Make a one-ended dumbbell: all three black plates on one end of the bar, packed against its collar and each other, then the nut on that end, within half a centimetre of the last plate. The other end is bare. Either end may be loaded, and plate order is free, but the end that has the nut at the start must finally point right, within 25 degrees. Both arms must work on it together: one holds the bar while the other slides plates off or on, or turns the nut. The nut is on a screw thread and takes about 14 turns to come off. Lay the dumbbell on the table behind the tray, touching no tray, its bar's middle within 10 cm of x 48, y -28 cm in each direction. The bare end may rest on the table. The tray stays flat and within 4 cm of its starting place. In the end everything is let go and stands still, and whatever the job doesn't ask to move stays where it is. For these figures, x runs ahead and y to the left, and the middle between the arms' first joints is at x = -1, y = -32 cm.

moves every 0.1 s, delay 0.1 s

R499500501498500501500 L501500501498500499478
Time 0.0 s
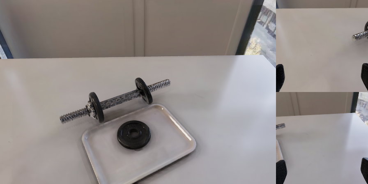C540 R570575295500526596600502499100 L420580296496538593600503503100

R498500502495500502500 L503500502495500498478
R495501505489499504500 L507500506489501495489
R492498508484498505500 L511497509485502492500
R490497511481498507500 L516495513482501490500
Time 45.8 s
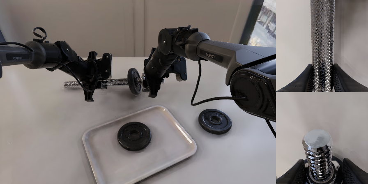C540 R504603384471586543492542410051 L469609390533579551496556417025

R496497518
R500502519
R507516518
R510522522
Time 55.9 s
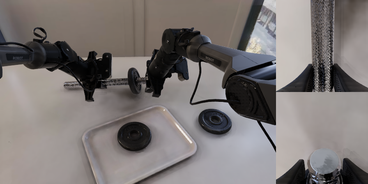C540 R508610386471587539494540408051 L469609391533579552497556417025

R494474476
R492476479
R496492500
R503505521
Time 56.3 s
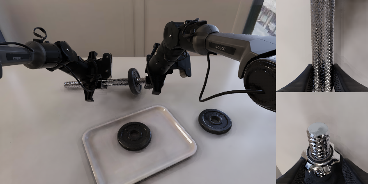C540 R505599381469585543494543410051 L469609391533579552496556417025

R507510523
R513526521497501499500
R516536524
R517535516
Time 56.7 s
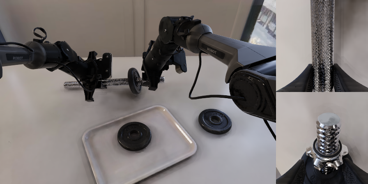C540 R503603386469587539496539408051 L469609391533579552497556417025

R518527506
R510504489502502500500
R498485474
R494474476
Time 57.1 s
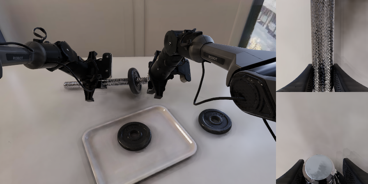C540 R509607385471586541493541409051 L469609391533579552496556417025

R492476479
R496492500
R503505521
R507510523
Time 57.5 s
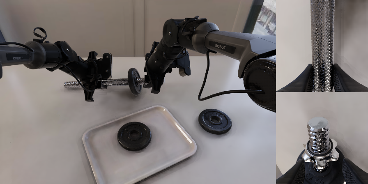C540 R505598384469585542494543410051 L469609391533579552496556417025

R512525521
R516537523
R516538517
R516532507502502500500
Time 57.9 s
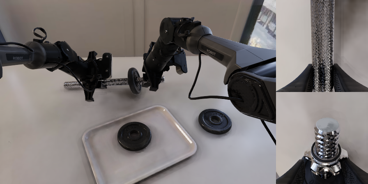C540 R506606387470587538496539408051 L469609391533579552497556417025

R509506490503502500500
R498486475
R494474476
R492476478
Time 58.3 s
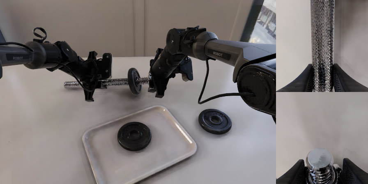C540 R509603383470585543493543410051 L469609391533579552496556417025

R496492500
R503505521
R507510523
R512525521497501499500
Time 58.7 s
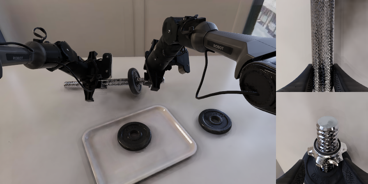C540 R505599385469586541495542409051 L469609391533579552497556417025

R516536524
R516534516
R515526506502502500500
R506502488503501501500
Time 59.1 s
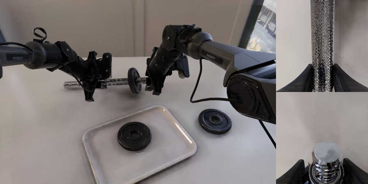C540 R509609387471587539495539408051 L469609391533579552497556417025

R497484474
R493474476
R491476479
R495492500
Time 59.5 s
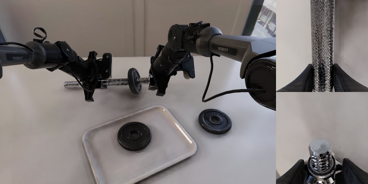C540 R508600382470585543494544410051 L469609391533579552496556417025

R502504521
R507509523
R512525521497501499500
R515537524
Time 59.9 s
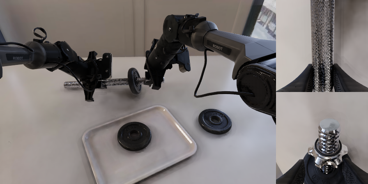C540 R506599385469586540496541409051 L469609391533579552497556417025

R515537517
R515531508502503500500
R508506489502502501500
R498486474
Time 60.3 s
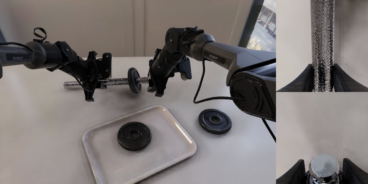C540 R510609386471587540494540408051 L469609391533579552497556417025

R494472481
R493470491
R494484496
R498494498
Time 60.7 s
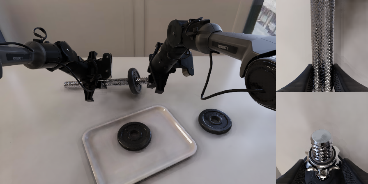C540 R507598383469586541494542409051 L469609391533579552496556417025

R502502499
R502504500
R502504500
R502504500
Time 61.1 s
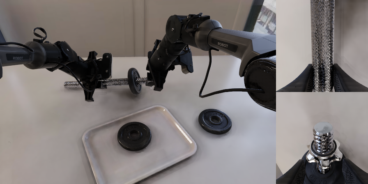C540 R508598383469586541494541409051 L469609391533579552496556417025

R502504500
R502504500
R502504500
R502503500
R502503500
R501503500
R501503500
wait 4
R502509504
R504517509
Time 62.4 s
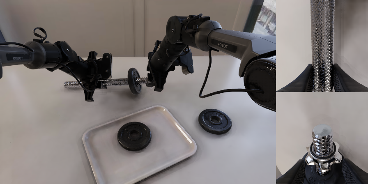C540 R508599382470586540494541409051 L469609391533579552496556417025

R506524520
R506525531
R504517525
R502508509
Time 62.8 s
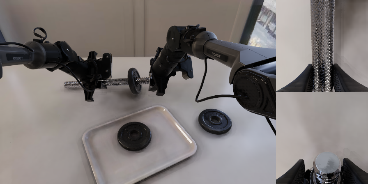C540 R511610388471588539495539408051 L469609391533579552496556417025

R499500496503499501500
R494486482503499502500
R489473473504499502500
R486465476503499502500
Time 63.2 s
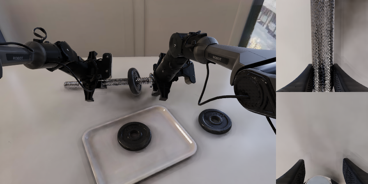C540 R514610385472587540494540408051 L469609391533579552496556417025

R483464480502498502500
R486478500
R492491519
R495498519
